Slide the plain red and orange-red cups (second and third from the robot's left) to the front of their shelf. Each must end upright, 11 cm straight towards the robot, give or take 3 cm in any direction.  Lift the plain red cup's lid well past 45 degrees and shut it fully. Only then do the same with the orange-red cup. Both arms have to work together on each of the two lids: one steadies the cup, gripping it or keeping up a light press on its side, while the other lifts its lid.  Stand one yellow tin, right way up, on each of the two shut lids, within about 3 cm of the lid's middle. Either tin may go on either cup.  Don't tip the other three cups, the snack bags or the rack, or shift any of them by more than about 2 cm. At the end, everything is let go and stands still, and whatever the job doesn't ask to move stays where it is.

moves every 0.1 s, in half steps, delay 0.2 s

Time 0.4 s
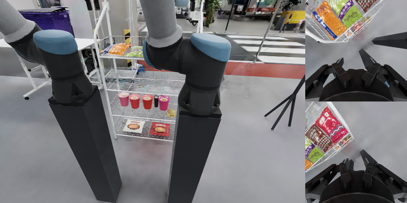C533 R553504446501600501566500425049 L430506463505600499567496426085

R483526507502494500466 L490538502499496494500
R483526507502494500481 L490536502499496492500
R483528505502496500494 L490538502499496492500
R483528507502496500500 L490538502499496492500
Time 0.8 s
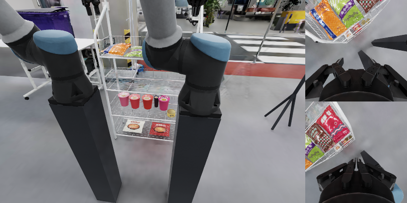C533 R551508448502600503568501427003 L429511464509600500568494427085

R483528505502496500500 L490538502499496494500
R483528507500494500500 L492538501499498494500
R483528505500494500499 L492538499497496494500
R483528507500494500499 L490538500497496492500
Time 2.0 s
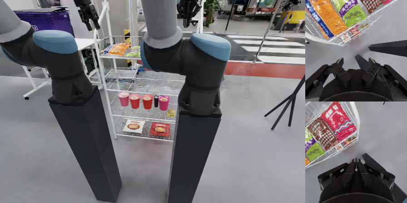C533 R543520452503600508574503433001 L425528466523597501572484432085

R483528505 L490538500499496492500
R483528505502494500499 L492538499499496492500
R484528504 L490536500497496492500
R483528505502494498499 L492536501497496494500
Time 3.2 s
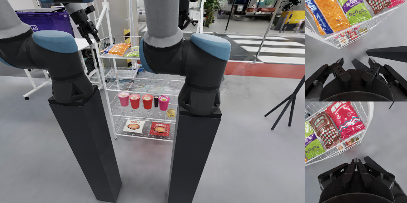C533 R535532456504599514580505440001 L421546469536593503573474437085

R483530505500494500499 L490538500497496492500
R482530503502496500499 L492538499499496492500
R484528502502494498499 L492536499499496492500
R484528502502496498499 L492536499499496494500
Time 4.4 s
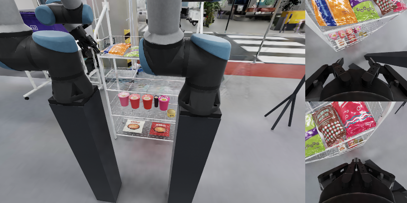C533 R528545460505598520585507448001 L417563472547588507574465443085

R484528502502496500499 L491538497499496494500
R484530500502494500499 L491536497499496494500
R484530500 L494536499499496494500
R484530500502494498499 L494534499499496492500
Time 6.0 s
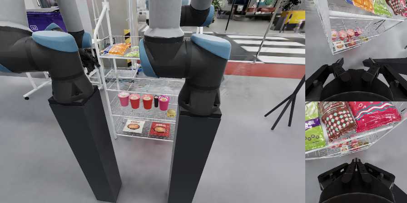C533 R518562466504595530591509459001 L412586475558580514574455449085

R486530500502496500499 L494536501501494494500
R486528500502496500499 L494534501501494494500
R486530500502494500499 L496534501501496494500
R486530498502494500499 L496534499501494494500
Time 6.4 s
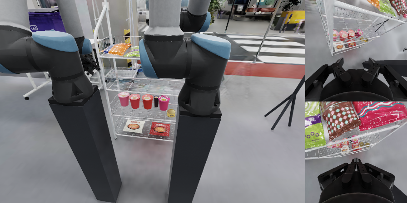C533 R516566467504595532592510461001 L411592476561578517573453451085

R486530500502494500499 L496536499501494494500
R486530500504494499499 L494534499501494496500
R486530500504494499499 L494534501501496496500
R486530498504494499499 L496534501501494494500
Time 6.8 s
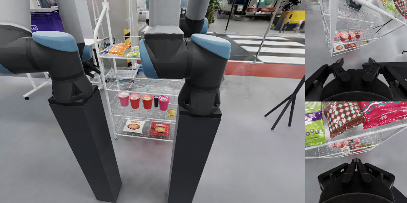C533 R513571468503594535593510464001 L410598477563575520573451453085

R486530500 L496536501501494494500
R486530500502496498499 L496534499501494494500
R486530500502494498499 L496534499501496496500
R486530500504494499499 L498534498501494494500
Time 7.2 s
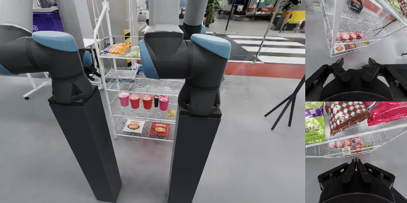C533 R511575469502593538594511467001 L409604477564573523573450454085

R486530500504494499499 L498534500501494494500
R486530500504496499499 L498534500501494494500
R486530498504494497499 L496534501501494496500
R488530500504494499499 L496534499501494496500
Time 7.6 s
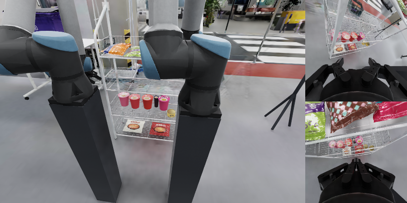C533 R509580470502591541595511471001 L409609478566570526573448456085

R488530500504494499499 L496534499501494496500
R488530500 L498534498501494496500
R488530500502496500499 L498534500501494496500
R488530500504494499499 L500534500501494496500
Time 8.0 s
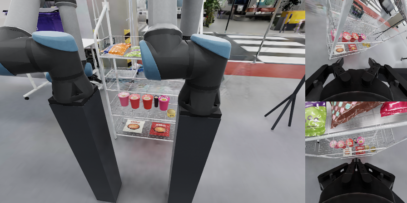C533 R507585471501590543596512474001 L408615479567568529573447457085

R488530500506494499499 L500534500503494495500
R488530500504494499499 L500536498503494495500
R488530502504494499499 L498536498501494496500
R488530502504494497499 L498534500501494496500
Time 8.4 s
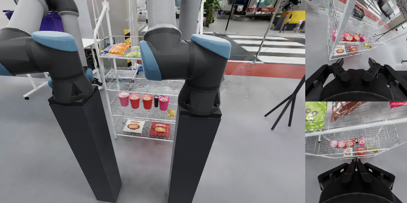C533 R505589472500589546597512477001 L408621479567566533573446459085

R486532500504494497499 L500534500501494496500
R488530500504496499499 L500534500503494495500
R488530500504496499499 L500534500501494496500
R488530502504494499499 L500534500502494498500
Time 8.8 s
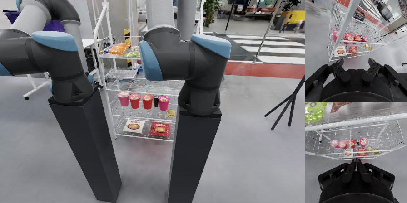C533 R503594473499587549597512481001 L408627480568564537574445460085

R488532502504494499499 L502534500502492498500
R490530502506494499499 L502536500504492497500
R490530500506496499499 L502536502504494497500
R490530500506494499499 L502536502504494497500
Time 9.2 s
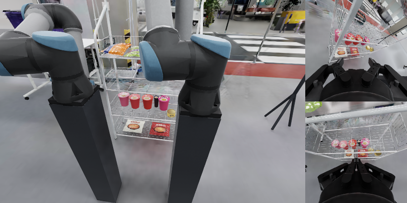C533 R501599474498585552598512484001 L408633481567562541574445462085

R490532500504494499499 L502534502502494498500
R490532500504494499499 L504534499501494496500
R488530502504494499499 L506534501504496497500
R490530502506494499499 L508534501504494497500
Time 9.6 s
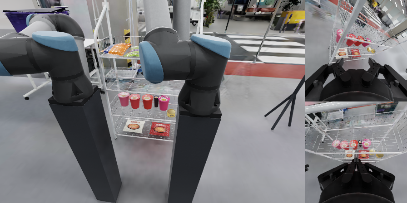C533 R499604474496583555598513488001 L408639482566560545575445463085

R490532502506494499499 L509534503504494499500
R490534500506494499499 L508534501502494500500
R490532500504494499499 L507534503504494499500
R490532500504494499499 L508534501504494497500
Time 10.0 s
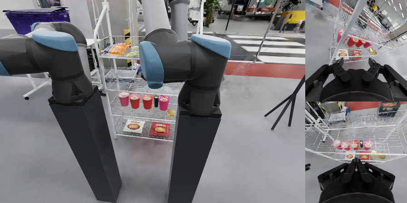C533 R497609476495581559599513491001 L409644483565558550576445464085

R490532500504494499499 L509536503504494497500
R490530500506494499499 L508534501502494500500
R490530500506494499499 L509534503502494500500
R490532500506494499499 L512532502502494502500
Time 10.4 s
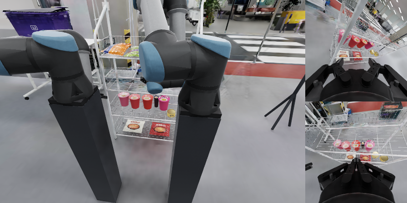C533 R496614476493579561599513495001 L410650484563556554577446466085

R490534500506494499499 L515534504504496501500
R492534499506494499499 L514532502504496501500
R492532499506494501499 L512532502504496499500
R492532499504494501499 L514532502502494500500
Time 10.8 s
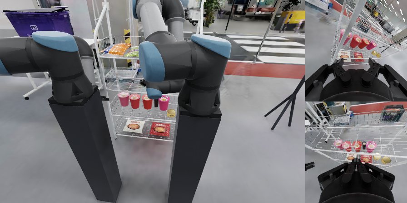C533 R494619477491576565599513499001 L412655485561555557578448467085

R492532499506494501499 L515534504502494502500
R492532499506494499499 L513532504502494502500
R494532499506494499499 L515530504502496502500
R494532501504494499499 L517528505502496502500
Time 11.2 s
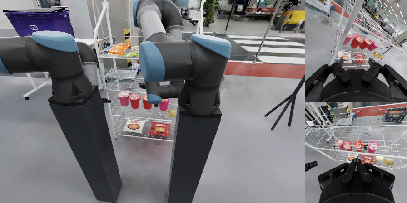C533 R493625478488573568599513503001 L414661487559553561580449468085

R494532501506494499499 L519530505503496504500
R494532501506494499499 L519530505503494504500
R496532501506494499499 L519530505503494504500
R496532501506494501499 L519528507503494504500
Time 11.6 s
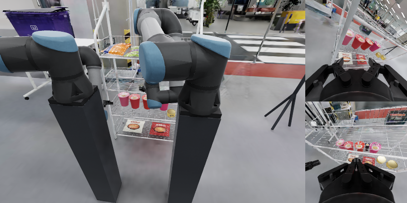C533 R492630479486570570599512507001 L416666488556553564581451469085

R496532501506496501499 L517528507503496504500
R496532501506496501499 L517528505503496504500
R496532501506494499499 L519528507505496503500
R496532501506494499499 L522526509505494503500
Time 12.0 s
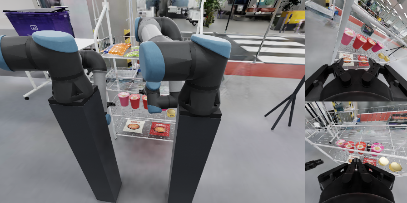C533 R491635480484566573599513511001 L420670490553552567584453471085

R498532500506494499499 L522524511503494506500
R498532502506494501499 L522524511503494506500
R498532502506494501499 L522524511503496506500
R496532503506494501499 L522524511503496504500
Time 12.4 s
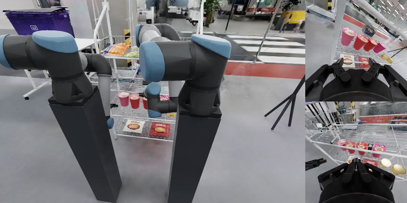C533 R490640480481563575598512515001 L423674493549551570586457472085

R498532502506494499499 L520524511503496506500
R498532502506494499499 L520524511503494506500
R500532502506494499499 L520522511503494506500
R500532502506494501499 L522520511503494506500
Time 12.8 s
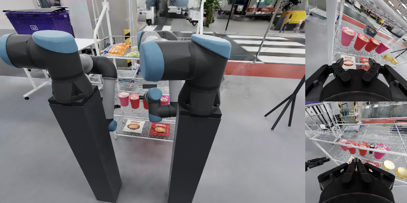C533 R489645482478559577597511519001 L427678496545551573588460474085

R500532502508492501499 L522520513505496505500
R500532502508492501499 L522520513505496505500
R500532502506494499499 L521520515503494506500
R501532504506494499499 L520518513503494508500
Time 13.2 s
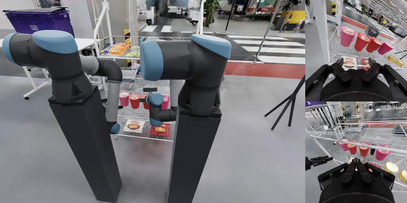C533 R489650483474555579596511524001 L431681499541550576590464475085

R501532504506494501499 L522520513503494508500
R500532502506494501499 L522520513503494506500
R502530502506494501499 L522520513503494506500
R503530504506492499499 L521518515503494508500
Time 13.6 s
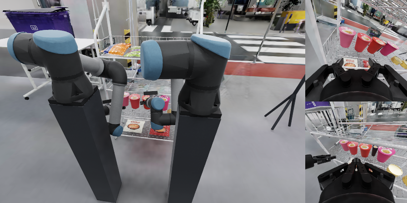C533 R488656484471551581595510529001 L435684502536549579592468478085

R505530505506492501499 L521518515504494510500
R503532504506492501499 L521518515503494508500
R503532504506494501499 L521520515503494508500
R503532504506492501499 L521520515501494508500
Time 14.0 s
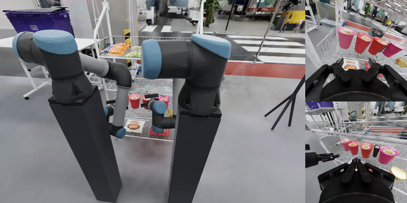C533 R489660485467547581594509534001 L439686506531548582594473481085

R503530504506492501499 L521520515501494508500
R505530503506492501499 L520518513501494508500
R505530503506494501499 L521518515503494508500
R507530503506494501499 L521516515504494510500
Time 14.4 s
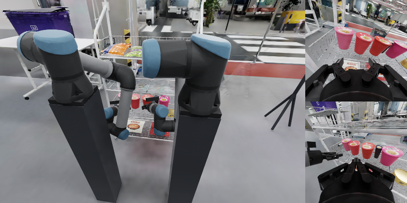C533 R489665487462543582592508539001 L443689509526548584596477484085

R505530503506492501499 L521518515504494510500
R505530503506492499499 L521518515504494510500
R505530505506492501499 L521518515504494510500
R505530503506492501499 L521516515504494510500
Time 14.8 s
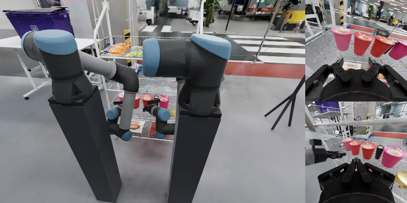C533 R490670488458539582590506543001 L447691513520546586598482487085

R507530503506492501499 L521516515502494510500
R505530503506492501499 L521516515501494508500
R504522501 L511514508501496506500
R504520501502496500499 L511512506501496506500
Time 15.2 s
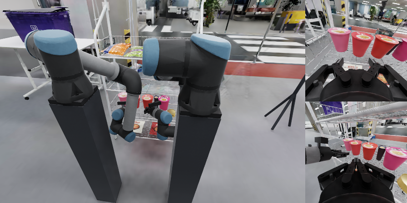C533 R490674490454534582588504548001 L451693516514545588599488490085

R504518499502496500499 L509512507501496506500
R504522501502494500499 L514512510501496508500
R504520501502494502499 L512512510501496506500
R504520501502496502499 L511510508501496506500
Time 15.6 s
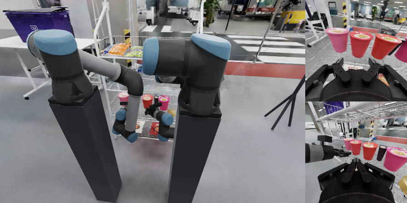C533 R491677491451532581586503551001 L453695519511544589599491493085

R504518501502496502499 L509510507501496506500
R502516500502496500499 L509510505501498506500
R504514499 L507510505501498506500
R502514498502498500499 L507510503
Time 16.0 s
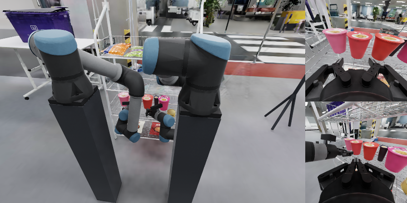C533 R491680492448530580585502553001 L456696521507543590600494495085

R504514499500498502499 L505508503501498504500
R502512498 L504508501
R504510497500498500499 L502508502501498504500
R502510498 L502508500
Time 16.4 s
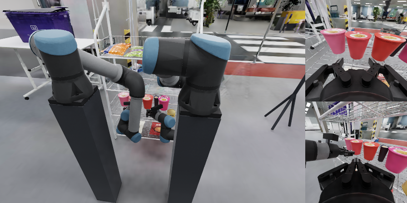C533 R492682492447528580584501555001 L457697522505542591600496496085

R502510498500498500499 L502508500
R500510498 L502508500499498504500
R502510498500498502499 L502508500
R502510498 L502506500
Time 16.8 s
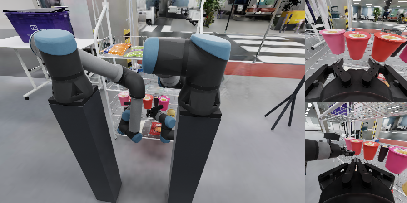C533 R492683493446528580583500556001 L458697523504541591600497497085

R502508498 L502506500
R499508496500498500499 L502506500500500502500
R500508498 L504506499
R501508496 L502506500501498504500
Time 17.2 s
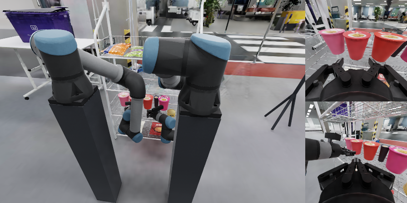C533 R492683493445526579582500557001 L459698524503541591600498498085

R502508498 L502506500
R501510496500498500499 L502506500
R502510498 L502506500
R501508496 L502506500501500504500
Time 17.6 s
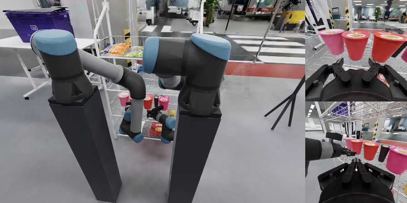C533 R493684493445526579582500557001 L460698525502541591600499499085

R500506498 L500506498
R499506496 L497506496
R499504496 L497506494
R499504494 L497506494
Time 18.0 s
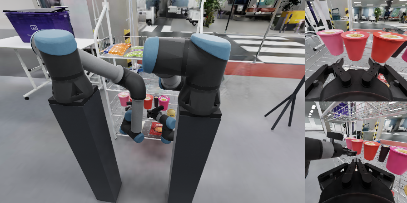C533 R493685494444525579581499558001 L460698525501540592600500499085

R499504496 L497504496
hold
hold
hold
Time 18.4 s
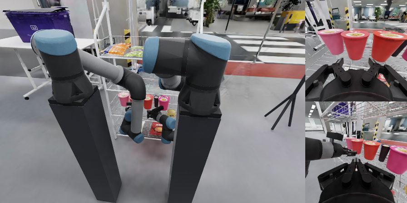C533 R493685493444526579581500558001 L460698525501540592600500499085

hold
L500506510500498500500
L499512520
L498518529500496500500
L496518529
L496516527500496498500
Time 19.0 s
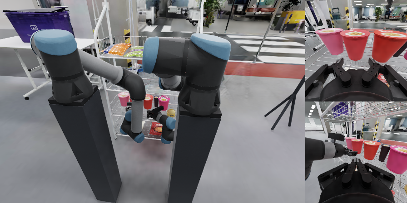C533 R493685493444526579581500558001 L460700527500540591600500500085

L496512529
L496510529
L498508529
L498508525500498500500
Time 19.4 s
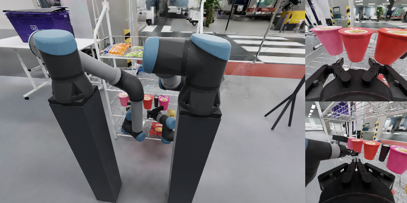C533 R493685493444526579581500558001 L460703532499541591600500501085

L497508523
L497506521
L497504517
L498504516
